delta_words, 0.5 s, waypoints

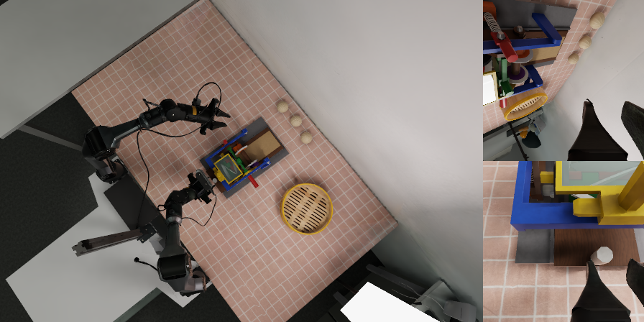R -134 1328 99, 50 79 36, 59 -1 -81, 35. L -62 1147 327, 80 60 1, 40 -55 74, 32. Camera 1400, 0 99 14, 100 0 0

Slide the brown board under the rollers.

R right 16 down 26 away 12 tipaway 0 close 1 L close 1
